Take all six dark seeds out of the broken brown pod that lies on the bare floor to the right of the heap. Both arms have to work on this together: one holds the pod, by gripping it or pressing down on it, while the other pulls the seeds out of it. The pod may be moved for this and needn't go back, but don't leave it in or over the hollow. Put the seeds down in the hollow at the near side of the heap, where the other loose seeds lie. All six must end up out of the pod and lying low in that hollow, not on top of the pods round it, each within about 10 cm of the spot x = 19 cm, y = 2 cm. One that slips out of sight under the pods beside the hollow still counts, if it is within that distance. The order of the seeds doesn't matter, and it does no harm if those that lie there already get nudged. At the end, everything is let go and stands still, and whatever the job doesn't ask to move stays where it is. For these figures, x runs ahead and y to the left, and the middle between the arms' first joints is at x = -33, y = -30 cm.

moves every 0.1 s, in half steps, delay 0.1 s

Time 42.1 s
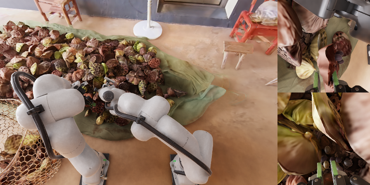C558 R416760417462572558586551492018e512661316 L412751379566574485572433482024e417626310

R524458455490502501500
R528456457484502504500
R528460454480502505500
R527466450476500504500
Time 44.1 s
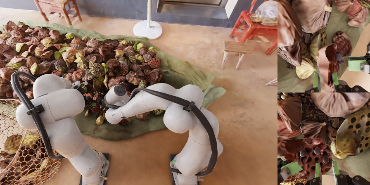C558 R427751373452587513578549460024e542636317 L412751379566574485572433482024e417626310

R493514507
R490514504
R490516504
R493514504
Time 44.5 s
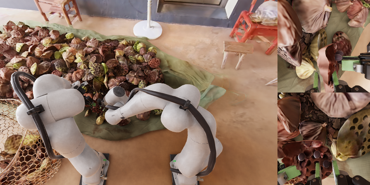C558 R425754373452587513578549460024e540637319 L412751379566574485572433482024e417626310

R496508504
R497502503
R497500503
R500502506
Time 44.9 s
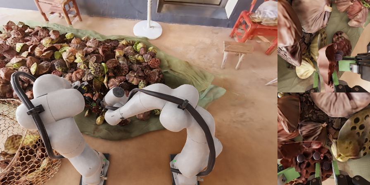C558 R425754374452587513577549460024e539638319 L412751379566574485572433482024e417626310

R500502503
R500502503
hold
hold
hold
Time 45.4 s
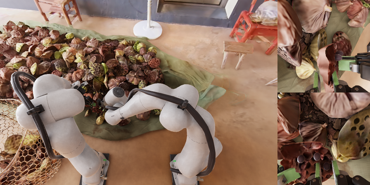C558 R425754374452587513577549460024e539638319 L412751379566574485572433482024e417626310

R499502501500502500476
R500502503500502500476
R500502503501500501480
R500500503500500503489
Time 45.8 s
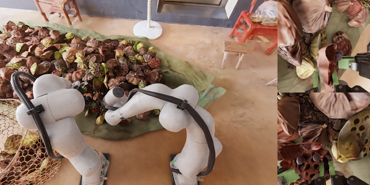C558 R425755374452587514577549459011e539638319 L411751379566574485572433482024e417626310

R506492500499500501489
R510484499500500500489
R517466503
R521452508504500499490
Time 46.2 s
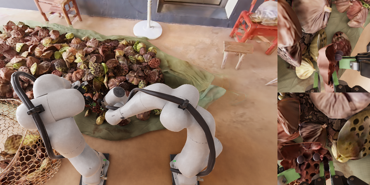C558 R426752375451586514577550459011e540637318 L412751379566574485571432482024e417626310

R515464530511498495490
R502482551519498493490
R491494566521500493490
R488492566523500495490
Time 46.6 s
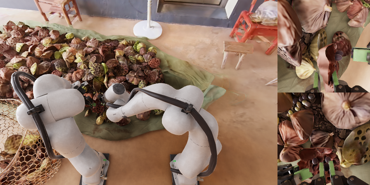C558 R427746384454586524579551467011e540636315 L412751379566574485572432482024e417626310

R490494565524500494490
R488498563524500494490
R484510565524500494490
R480518563524500494490
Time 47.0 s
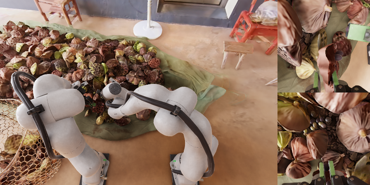C558 R425746398458582538582552477011e532641315 L412751379566574485572433482024e417626310

R477528557524500494490
R476532553524500494490
R477536552523500495490
R477536552523500495490
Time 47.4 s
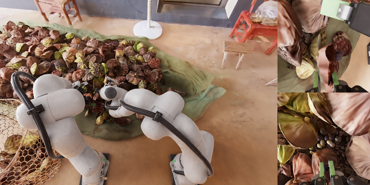C558 R420753409462577552585551487011e520649314 L412751379566574485572433482024e417626310

R486520532514500498490
R488518525506500500490
R494518528504500499490
R491526537
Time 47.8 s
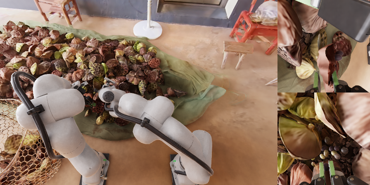C558 R418757415463573557586550492011e513657313 L412751379566574485572433482024e417626310

R490520518
R494508514
R500508514
R498516516
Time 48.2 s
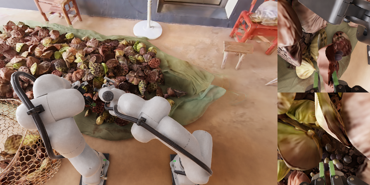C558 R416761419463573558586550492011e511662316 L412751379566574485572433482024e417626310

R497514514
R495508513
R497508511
R497512511
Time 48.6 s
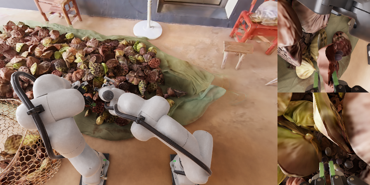C558 R415763421463573558586550492011e510665318 L412751379566574485572433482024e417626310

R497510511
R500504508
R501502504
hold
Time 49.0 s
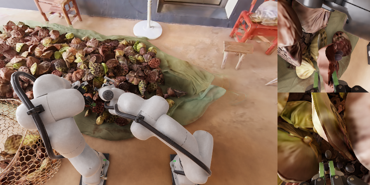C558 R414764422463572558586551492011e510666319 L412751379566574485572433482024e417626310

hold
hold
hold
R500500500500502500514
R500500500500502500508
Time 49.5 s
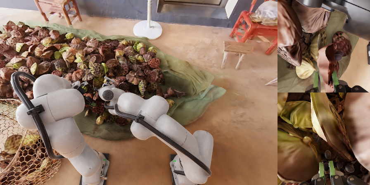C558 R415765422463573558586551492011e510666319 L412751379566574485572433482024e417626310

R503492494500500500508
R506486489
R512472475
R515464461
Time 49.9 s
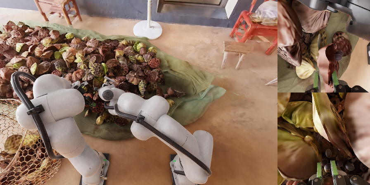C558 R415762420463573558586551492019e511663317 L412751379566574485572433482024e417626310

R521458452496502501500
R525458451489502503500
R529458453482500504500
R530460450474498505500
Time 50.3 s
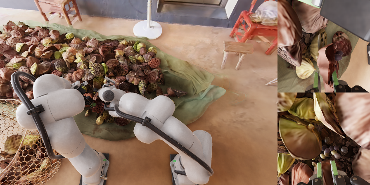C558 R419753410462576553585552487019e518652314 L412751379566574485572433482024e417626310

R528464448473498506500
R525468445474498505500
R524478438473500506500
R523482434472500505500
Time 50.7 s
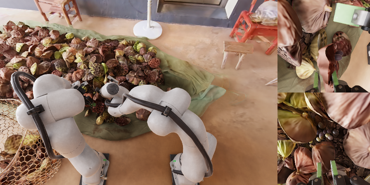C558 R424746399458583537582552477019e532642317 L412751379566574485572433482024e417626310

R523494434473498506500
R517502431472498508500
R511506459483498505500
R508506468486498502500
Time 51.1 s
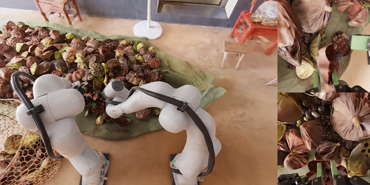C558 R427745388454586522580551469019e540637318 L412751379566574485572433482024e417626310

R504512460483500502500
R504512455483500505500
R508506479491500503500
R500510494
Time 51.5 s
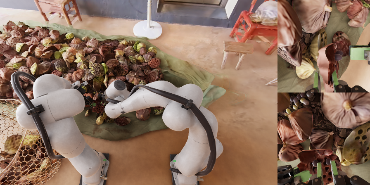C558 R428748381452587513579549463019e542637320 L412751379566574485572433482024e417626310

R493516498
R489522500
R491518503
R494512503
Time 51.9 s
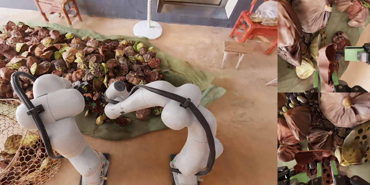C558 R426751381452587513579549463019e541638321 L412751379566574485572433482024e417626310

R496512501
R493514501
R493514501
R496508501
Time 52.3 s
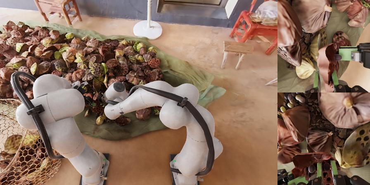C558 R425753381452587513579549463019e540639322 L412751379566574485572433482023e417626310

hold
hold
hold
R501502499501500499481
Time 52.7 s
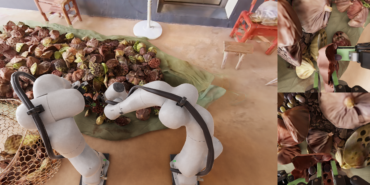C558 R425753381452587513579549463019e539640322 L412751379566574485572433482023e417626310

R501502499501500499481
R501500499500500500485
R500498500500500500489
R504492499500500500489
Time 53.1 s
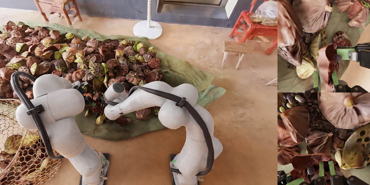C558 R425754381452587513579549464011e539639322 L412751379566574485572433482023e417626310

R509484497500500500489
R516466502503500500490
R520454506
R512468527511502495490
